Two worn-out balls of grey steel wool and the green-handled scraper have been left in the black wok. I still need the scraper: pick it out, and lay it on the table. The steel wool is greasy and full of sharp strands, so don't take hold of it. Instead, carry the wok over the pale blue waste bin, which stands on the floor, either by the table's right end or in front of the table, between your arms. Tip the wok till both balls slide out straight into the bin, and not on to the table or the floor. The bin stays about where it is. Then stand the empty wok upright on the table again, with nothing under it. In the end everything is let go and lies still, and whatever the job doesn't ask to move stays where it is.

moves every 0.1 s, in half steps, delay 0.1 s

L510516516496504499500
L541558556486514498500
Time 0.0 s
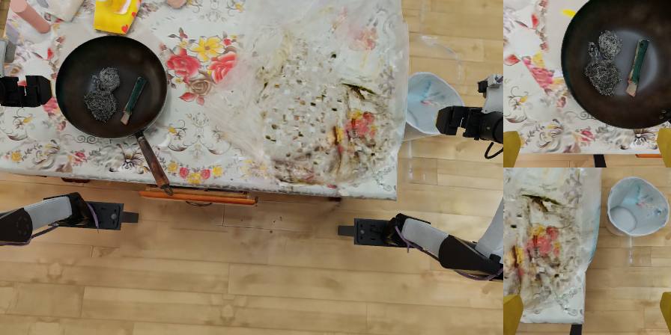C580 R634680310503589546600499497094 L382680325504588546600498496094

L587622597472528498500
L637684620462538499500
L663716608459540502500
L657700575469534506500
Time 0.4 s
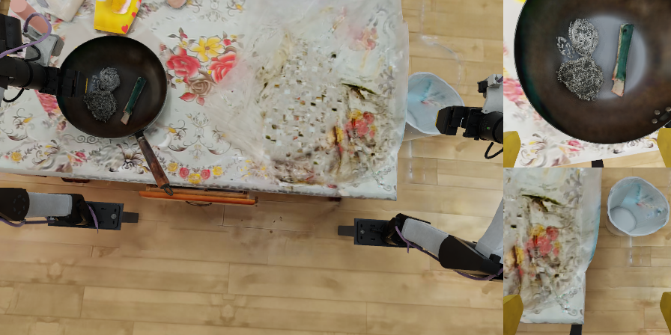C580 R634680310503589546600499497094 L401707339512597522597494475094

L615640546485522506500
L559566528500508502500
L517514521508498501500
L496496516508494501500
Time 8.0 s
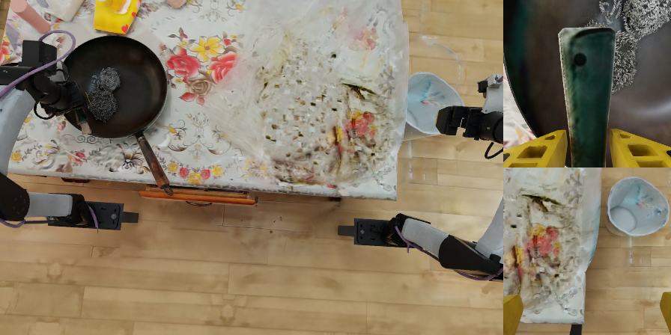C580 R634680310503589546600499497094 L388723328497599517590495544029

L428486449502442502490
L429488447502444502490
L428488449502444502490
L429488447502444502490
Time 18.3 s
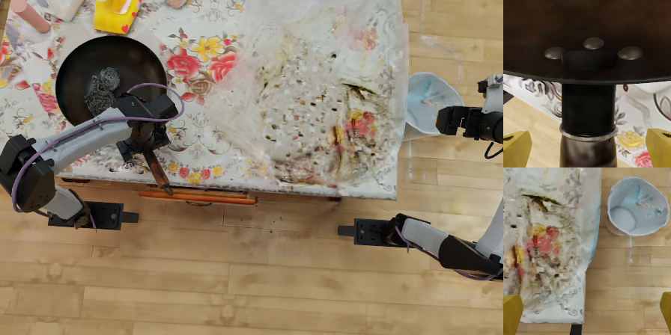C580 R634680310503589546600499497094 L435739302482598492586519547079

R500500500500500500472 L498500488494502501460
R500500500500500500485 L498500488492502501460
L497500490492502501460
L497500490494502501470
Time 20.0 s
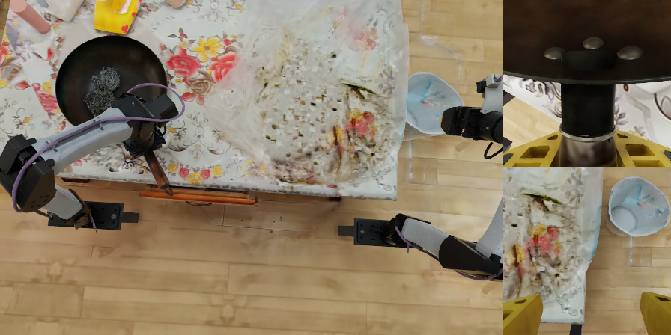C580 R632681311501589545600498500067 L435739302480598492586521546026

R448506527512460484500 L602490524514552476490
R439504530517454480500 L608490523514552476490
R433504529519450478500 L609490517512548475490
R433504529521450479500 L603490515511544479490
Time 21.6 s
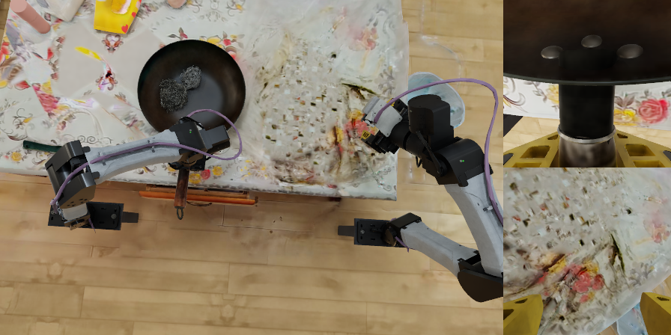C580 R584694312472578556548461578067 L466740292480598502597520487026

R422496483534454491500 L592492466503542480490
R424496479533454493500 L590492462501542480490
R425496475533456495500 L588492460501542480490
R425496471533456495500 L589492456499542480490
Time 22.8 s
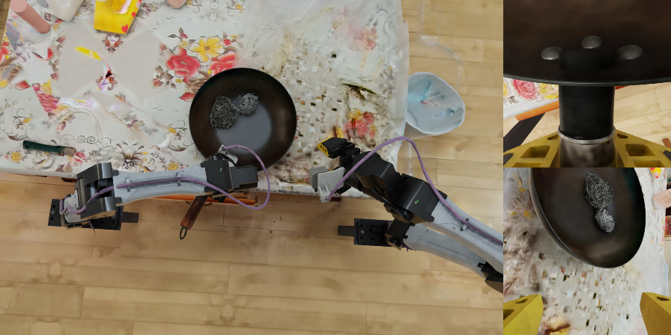C580 R552703288439564547482431570067 L482739276482598511585520451026

R448492440533460507500 L564494459495526481490
R452490443533462509500 L560494462495524479490
R465484463527474510500 L557494468495522481490
R472484468525478512500 L546496478494514483490
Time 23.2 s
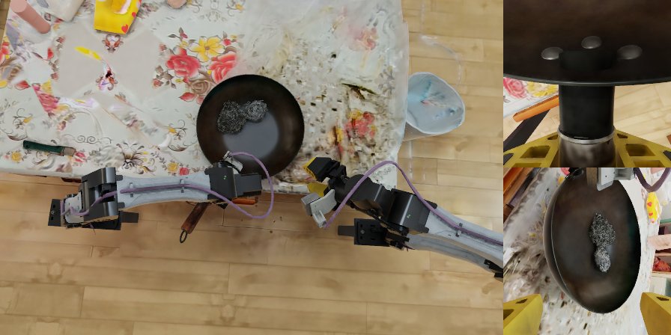C580 R545706277430559540468424556067 L484739274483598511582520447026

R474482470521480511500 L538496485496506485490
R476484470519482511500 L534498489496504485490
R480484473517484508500 L529498492498500488490
R483484477515486510500 L525498495497498490490
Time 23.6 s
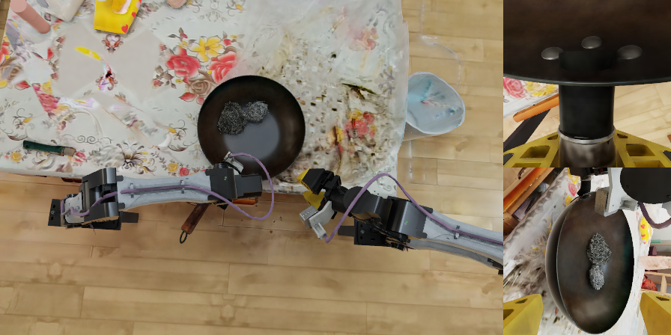C580 R543707272425555536464420547067 L484739273483598511582520447026

R487484480515488510500 L520498499499496490490
R488486484513490510500 L518500501499494492490
R488486486511492510500 L514500502499492492490
R488484488511494510500 L511500506499488494490
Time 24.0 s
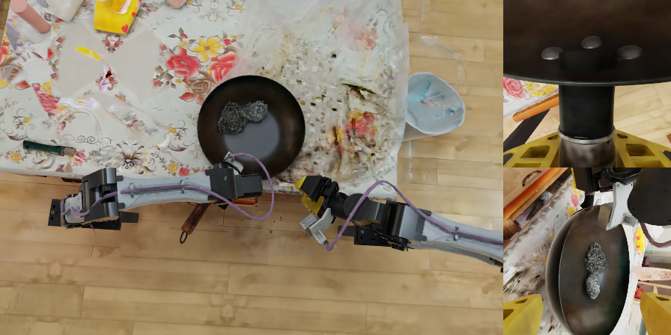C580 R542707269422553534462418542067 L485739273483598511582520447026

R490484488509494507500 L507500509501486494490
R491484491509494507500 L505502507501486496490
R493484495507496509500 L503500507501488496490
R494484497507498509500 L503500507501488496490
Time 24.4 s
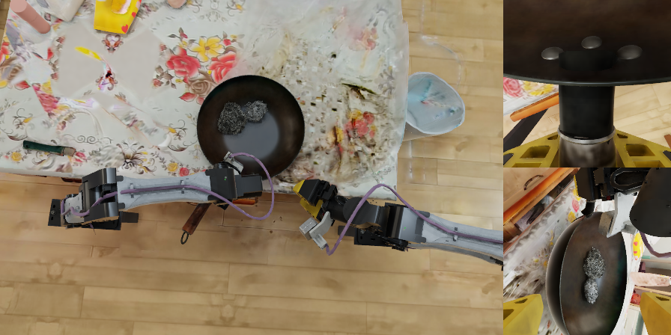C580 R541707267421552533461417539067 L485739273484598511583520448026

R494486499505500509500 L503500507501488496490
R494486499505500507500 L503500507501488496490
R494484501505500507500 L503500507501490496490
R494486501503500507500 L503500508501490496490
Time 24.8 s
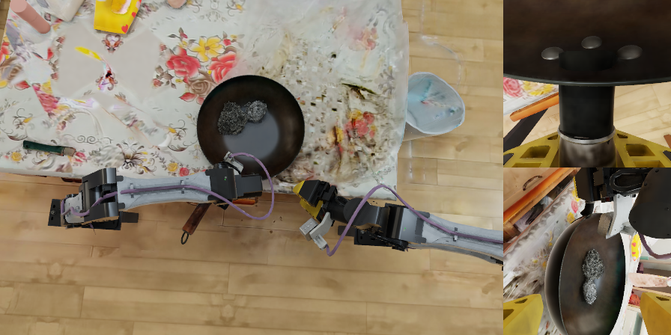C580 R541707267421552533461416538067 L485739273484598511583519448026

R494486501503500507500 L503500508500490498490
R494486501503500507500 L503500508500490498490
R494486501503500507500 L501500508500492498490
R494486501503500507500 L501500508500492498490
R494486501503500507500 L501500508500492498490
R494486501503500507500 L501500508500492498490
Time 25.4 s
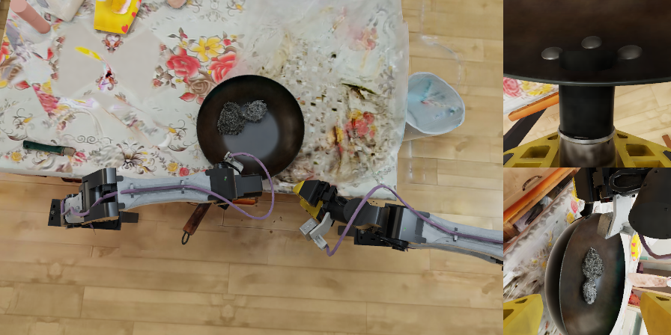C580 R541707267421551533462416538067 L485740273484598511584519449026

R496490499503500505500 L501500508500492498490
R498492500 L501500508500492498490
R500496500 L501500508502492498490
L499500508
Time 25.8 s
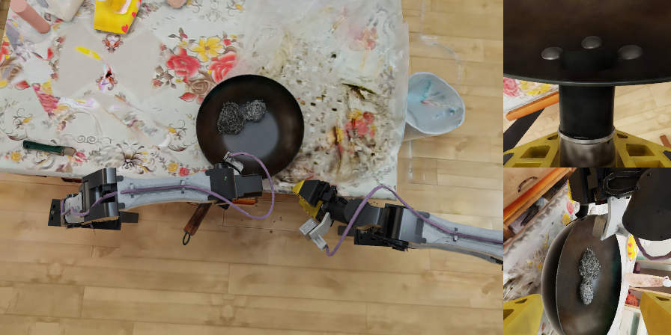C580 R540706267420550533463415537067 L485740273485598510585518450026

L499500508
L497500508
L497500510
L497500510
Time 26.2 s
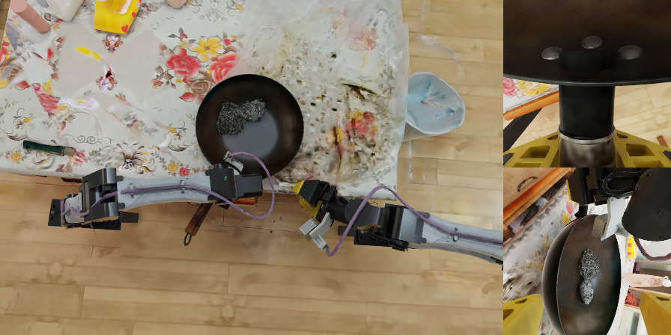C580 R540705267420549534463415537067 L486740273485598510586518451026

L497500510
L497500510
L497500510
L497500508
L497500508502498502540
L497500508502498502540
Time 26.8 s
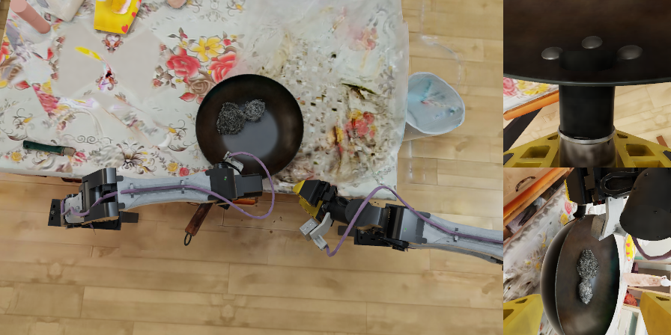C580 R540705267420549534463414537067 L486740273485598510586518452033

L497498508502500502540
L499500494500508502516
L500500486500512502511
L503500482500512502500
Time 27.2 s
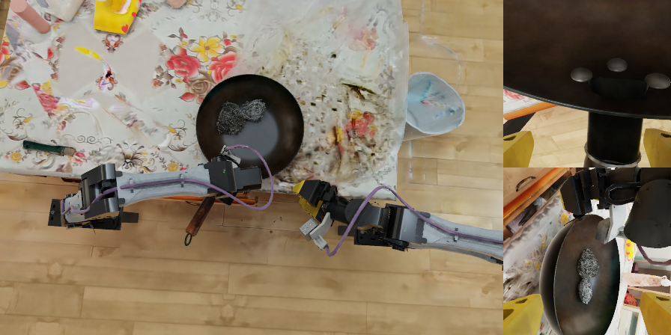C580 R540705267420549534463414537067 L485740276485598510589518457079

L503500482500514502500
L503498482500514502500
L503498482500514502500
L503498482500514502500
L503498482500514502500
L503494482500514502500
L502490486500512502500
L506464485501510496500
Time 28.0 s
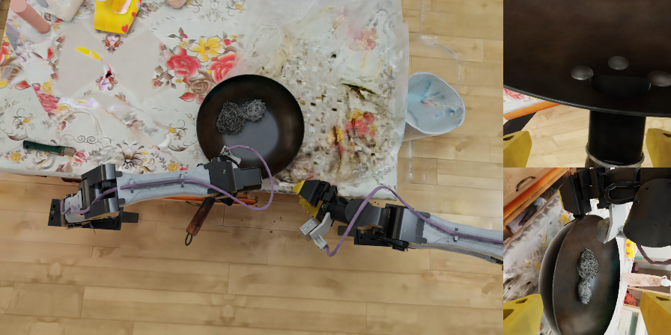C580 R540705267420549534463414537067 L485740276484598510588518456079

L512436486501508492500
L518410484504508486500
L516392484504506482500
L508400483504506484500
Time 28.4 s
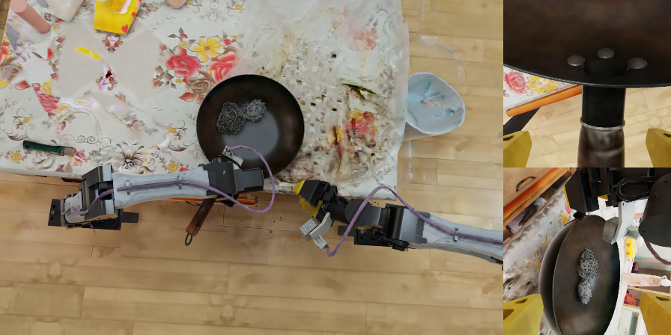C580 R540705267420549534463414537067 L487732275488599511588516455079

L487396494504502484500
L471396504504498484500
L467408507504496484500
R476500501501500506500 L453422518504494484500
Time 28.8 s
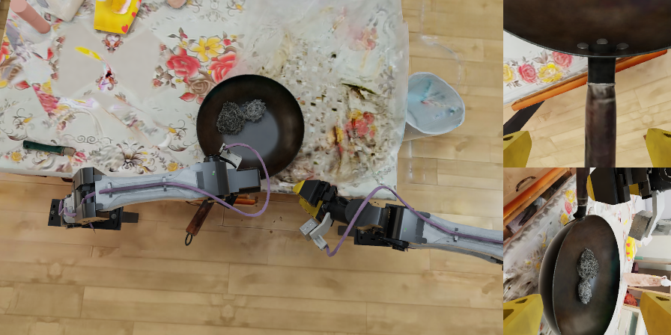C580 R540705267420549534463414537067 L485720274494599512589511456079

R453500503501502510500 L439440532504490484500
R445502504501504510500 L438458536504490488500
R436496507500506514500 L444460539504490484500
R432484509501506520500 L448462539504490482500
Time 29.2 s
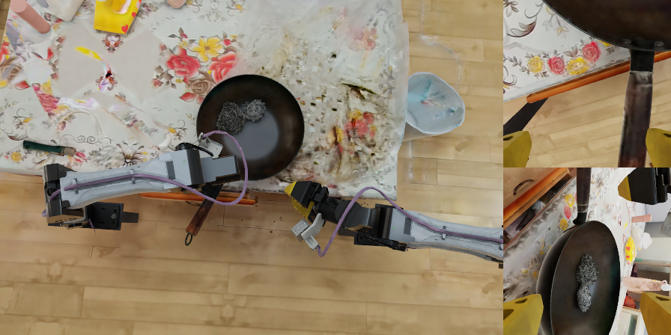C580 R534708267419548534463414535067 L474714280496599512592509463079

R436478509501506520500 L453468534504492484500
R432480507499506518500 L449466535504492482500
R428482506499506518500 L446466537504494482500
R433480505497506518500 L451470533504496482500
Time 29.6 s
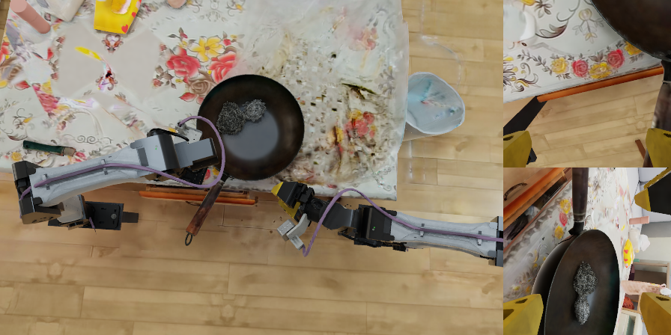C580 R525711267418545535466412535067 L464711286498599513596506472079

R435490505498506514500 L449468535504496482500
R433496503496504512500 L447468535504496482500
R437496503496504512500 L453472530502498484500
R435502503497504510500 L451472531502496484500
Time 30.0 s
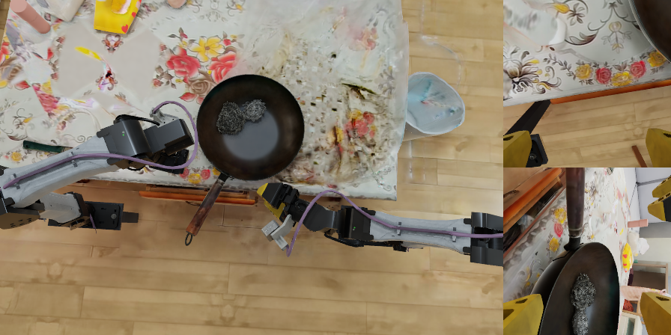C580 R516715267418545535467412535067 L452708293501599515598502480079

R435506501497504508500 L449472531503498482500
R437502501497502508500 L454476528502498484500
R437506503497502508500 L451472531504498482500
R435512505497502506500 L451470531504498482500
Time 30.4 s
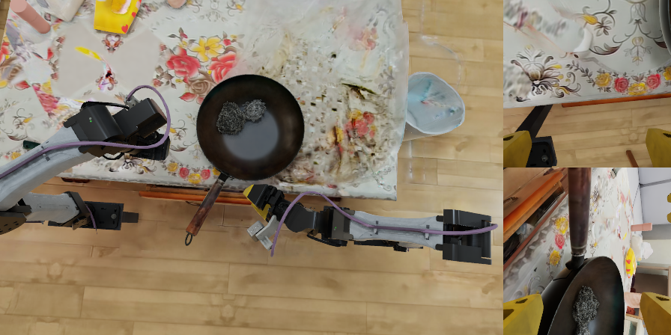C580 R509719266418545535466413535067 L442705299504599516599498487079

R439510505497502506500 L453476530504500484500
R432518507 L456474528504500484500
R428524510497502504500 L456476526504502484500
R421530515 L458476526504502484500
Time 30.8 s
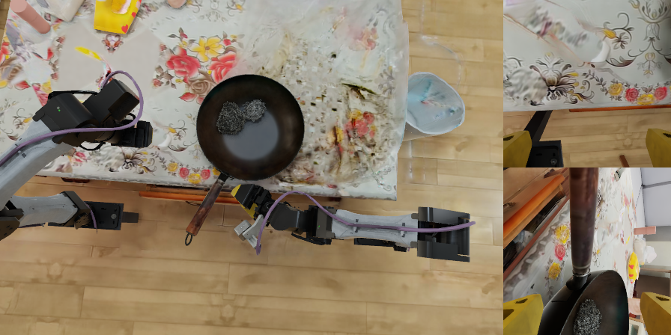C580 R500724267418546535466413535067 L432702305507598517600494495079

R425536520496500501500 L460478525504504486500
R432534525 L482482512504508488500
R438530526496500501500 L500486502503512490500
R454518522 L513488496503512490500
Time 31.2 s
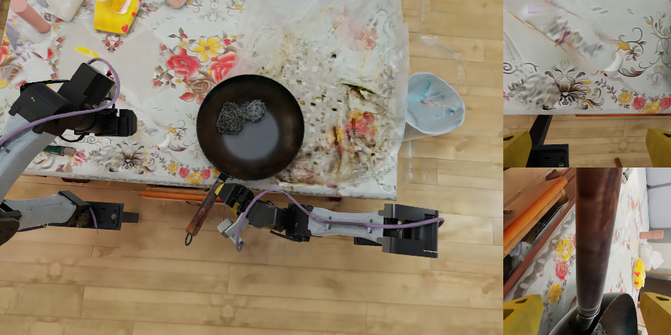C580 R490731269419548535464414536067 L425701309509598517600491499079

R460518523498500502500 L513486496505510491500
R463520521498500500500 L513486496505510493500
R461522521 L513486496505510493500
R471520516 L513486496505510493500
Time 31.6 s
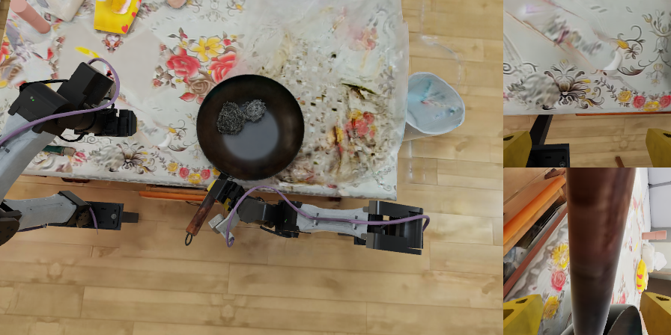C580 R485733271420548535464414536067 L426701308509598516600491498079

R476518515 L510486497505508493500
R476514515 L512486498505508493500
R473514516 L512486498505508493500
R475516519 L512486498505508491500
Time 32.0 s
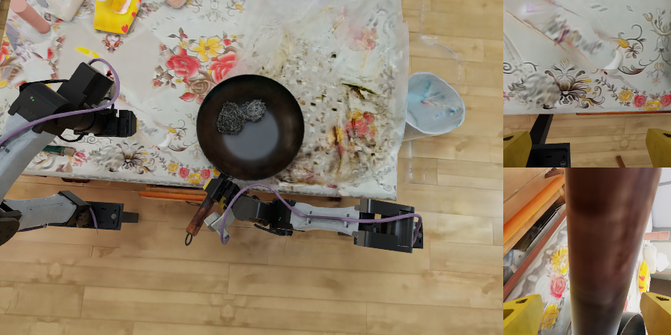C580 R482735272420549535464414536067 L426701308509598516600491498079

R475516517498500500500 L512486500505508491500
R475516517 L512486500505508491500
R478514515 L512486498507508493500
R484512514 L512486498507508493500
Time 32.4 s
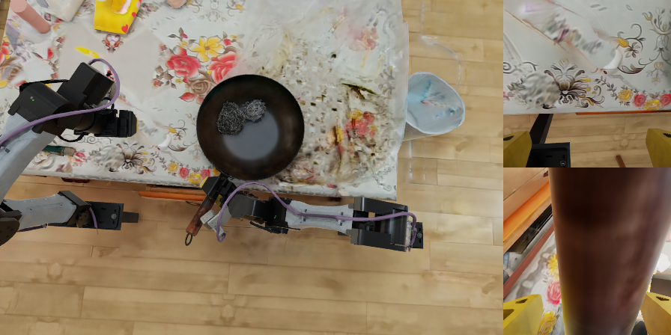C580 R480736273420548535464414536067 L426701308509598516600491498079

R488512512 L512486500507508493500
R490510511 L510486499507506493500
R490510511 L510486499507506493500
R490510511 L510486499507506493500
R490510511 L510486499507506493500
R490510511 L510486499507506493500
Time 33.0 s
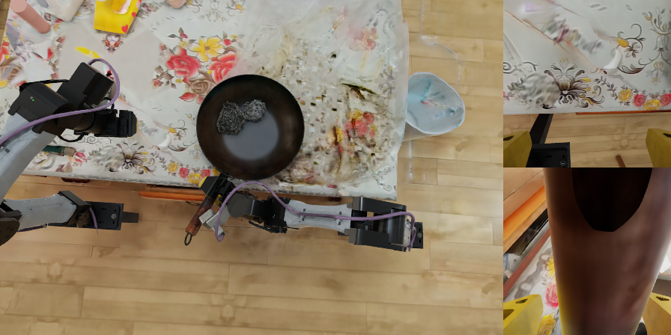C580 R480737273420548535464414537067 L426701308509598516600491498079

R493510509 L510488501505506493500
R497510506 L512492502505506495500
R500506502 L510496503503506494500
L510496503503504496500
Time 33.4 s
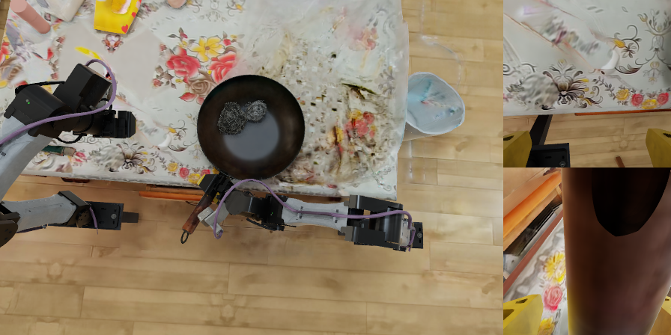C580 R479738275420549535464414537067 L426700308511598518599489496079

L508496503
L506498503
L506498503
L506498503
L506498503
L506498503
L506498503
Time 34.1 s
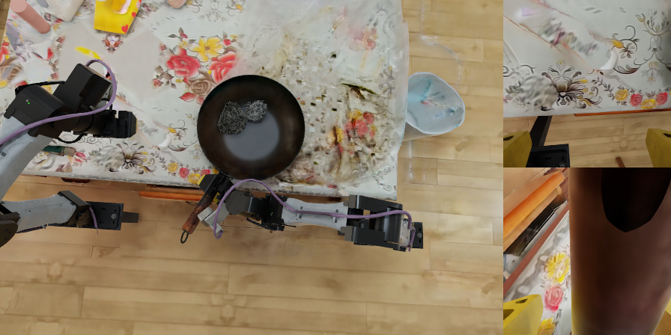C580 R479738275420549535464414537067 L426700308512598518599489495079

L504498503
hold
hold
hold
R500500500500500500460
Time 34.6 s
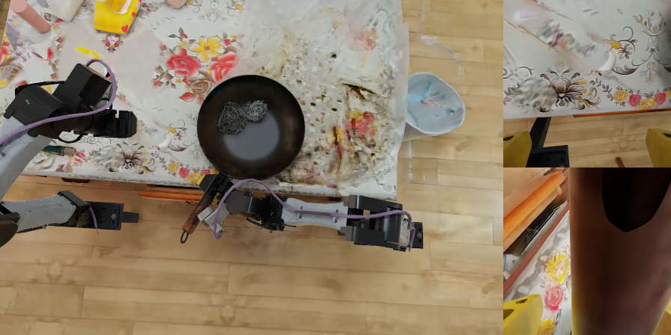C580 R479738275420549535464414537067 L427700308513597518599488494079

R500500500500500500460
R500500500500500500460
R500502498500500498473
R502504498500500498478
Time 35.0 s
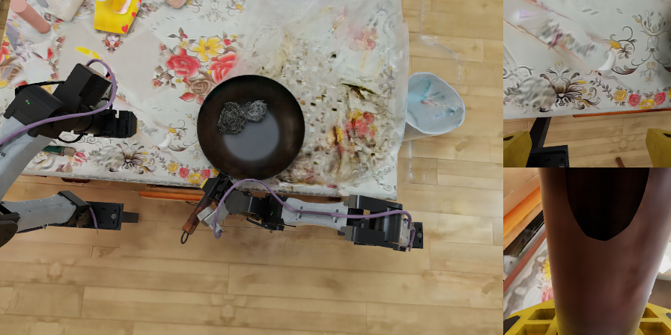C580 R478737275420548535465414537024 L427700308513597518599488494079

R502504498500500498477
R502504498500500498477
R502504498
R502504498
R502504498
R502504498
R502504498
R502504500
R502504500
R504504501
R502504500
R502504500
R504504503
R504504503
R504504501
R502504500
R493464505509500507490
R482426512518500519490
R482428512516500516490
R482428512516500516490
R482430510516500516490
R482430510516500516490
R482428512516500516490
R484430512516500516490
R484428512516500516490
R482430512516500516490
R482430512516500516490
R482430512516500516490
R482430512516500516490
R482428512516500516490
R482430510516500516490
R484432510516500516490
R484432512516500516490
R484432512516500516490
R484432512516500516490
R484432510516500516490
R486440510514500514490
R487448508512498512490
R489454509512498512490
R489460507511498510490
R490464503511498508490
R492470503509496505490
R492474503509496505490
R492474503509498505490
R492472501509498505490
R492472503509498505490
R491472505509498505490
R491472505509498505490
R491472505509498505490
R491472505509498507490
R491472505509498505490
R491472505509498507490
R492472503509498507490
R492472503509498507490
R492472503509498507490
R491472505509498507490
R490440515513500508490
R488408525517500506490
R488394527517502508490
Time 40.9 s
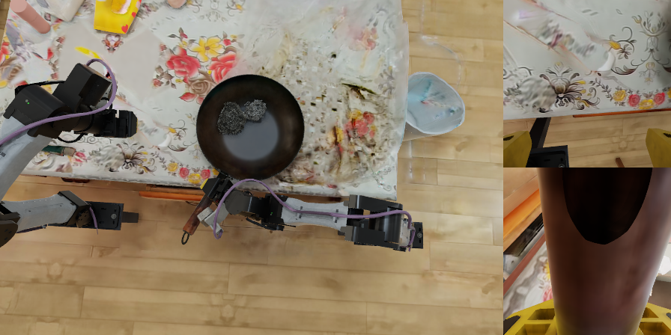C580 R478738275420550534462415536024 L427699308513597519599488494079

R490378531518502513490
R495366538518506519490
R498354544517508523490
R496354544519510525490
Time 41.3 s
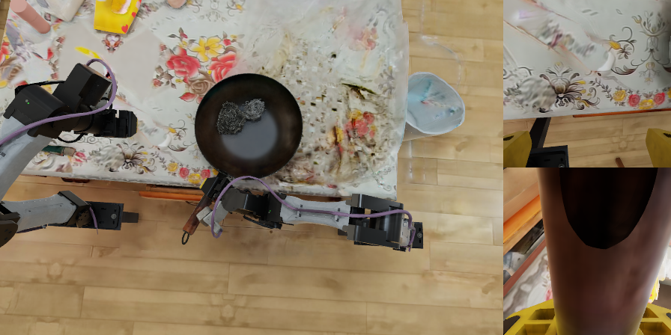C580 R479738275422555531457418538024 L427699308513597519599488494079

R492356541521510525490
R487356537522510527490
R486356530522510529490
R484356530524510532490
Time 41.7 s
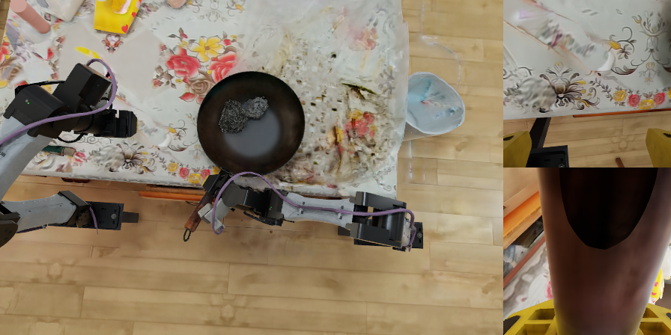C580 R480738276424557531455419539024 L427699308513597519599488494079

R484356530524510532490
R484356530524510532490
R484356530524510532490
R484356530524510532490
R484356530524510532490
R484358530522510531490
R488356539520512531490
R495368548518516527490
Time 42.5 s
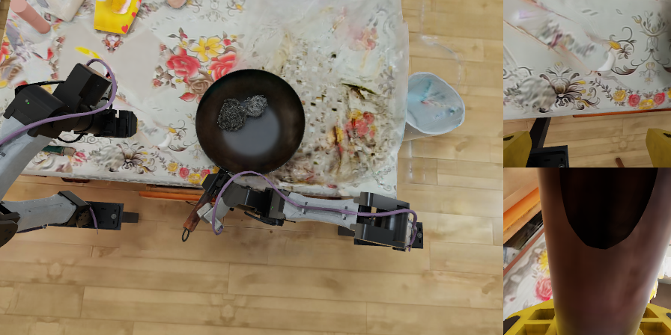C580 R478730277421552532460416538024 L427699308513597519599488494079

R507384564515520522490
R518400575512524518490
R528408589508526513490
R533410594506526513490
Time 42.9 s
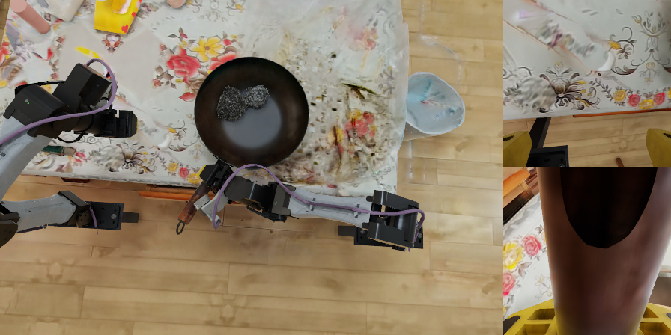C580 R479720285420547538468413538024 L427699308513597519599488494079

R537410596504526513490
R537410594502526514490
R538412590502526514490
R538416586502524514490
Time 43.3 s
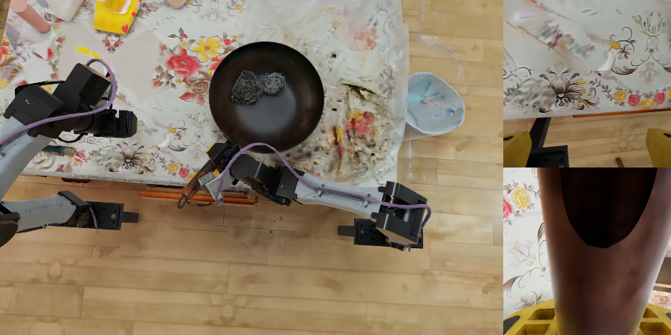C580 R485715299425548546473414544024 L427699308513597519599488494079

R539420582502524514490
R541422583500522514490
R543422581500522514490
R545422581500522516490
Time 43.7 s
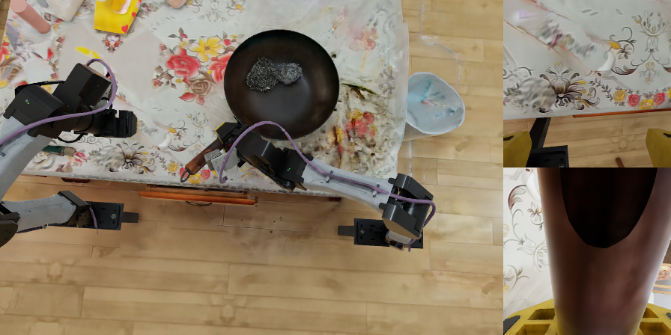C580 R491712312430548553479416549024 L427699308513597519599488494079

R546420577500520516490
R546420573499520518490
R547420569499518518490
R547420565497518520490
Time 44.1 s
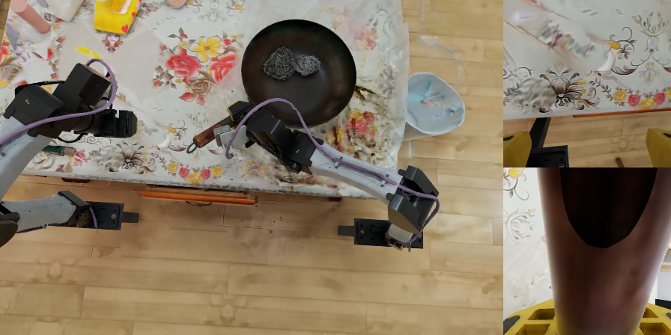C580 R499708325437549560487417554024 L427699308513597519599488494079

R548424563497516520490
R550426564497516520490
R552428562495516520490
R554430560495516520490
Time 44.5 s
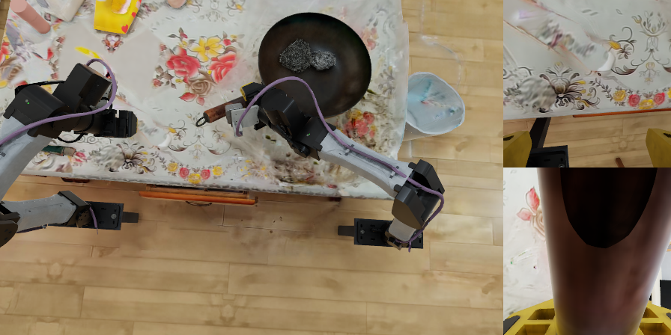C580 R507705337442550564496419558024 L427699308513597519599488494079

R554432558495516522490
R557436556495516522490
R557436555495514522490
R557436553493514521490
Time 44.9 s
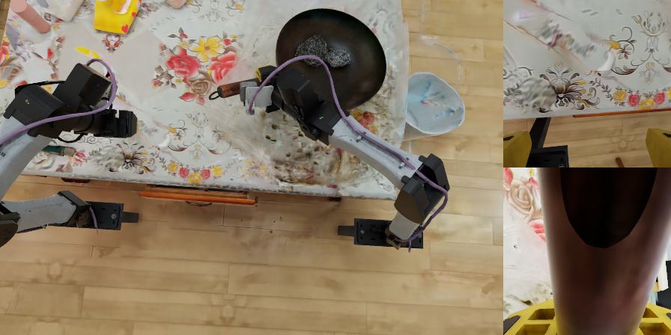C580 R518704348447551567505422563024 L427699308513597519599488494079

R559432551495514523490
R560430549495514523490
R561430543494514525490
R561430541494514525490
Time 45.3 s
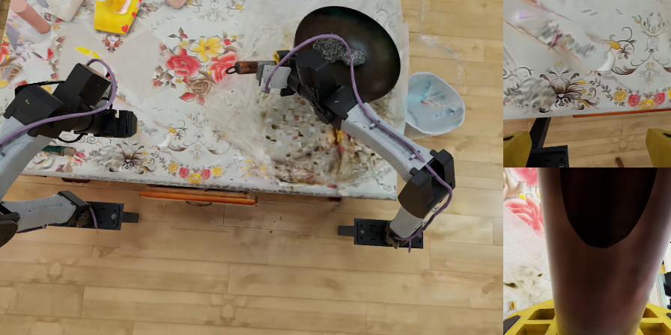C580 R529701357451552570515426566024 L427699308513597519599488494079

R561426537494512527490
R562420533496512530490
R564416531498512530490
R565412527500512530490
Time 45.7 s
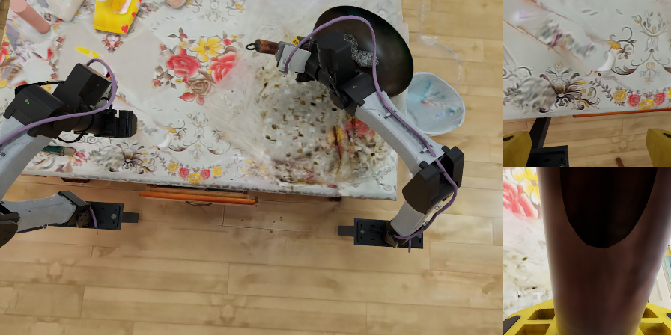C580 R541698365455554571526432568024 L427699308513597519599488494079

R563410525500512530490
R563408523499512532490
R563408523499510534490
R564412521499510534490
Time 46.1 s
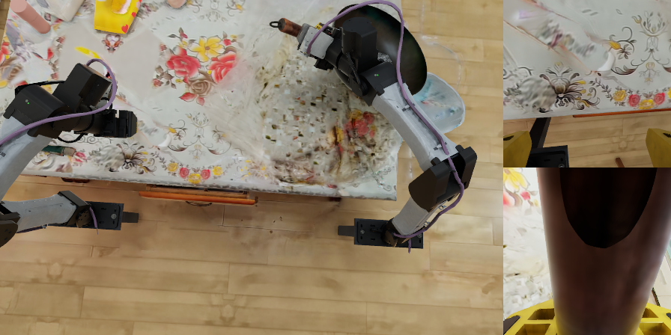C580 R553693372458553574537436567024 L427699308513597519599488494079

R564414517499510534490
R563416515499510534490
R563416511499510536490
R562414507499510536490
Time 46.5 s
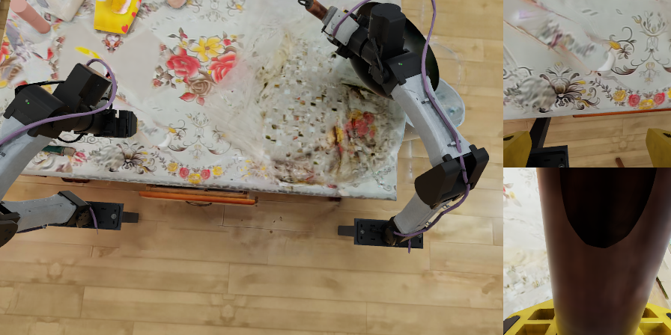C580 R567689377461553576548442565024 L427699308513597519599488494079

R562412505501508538490
R563412501501508538490
R561412498501508538490
R561412495501508538490
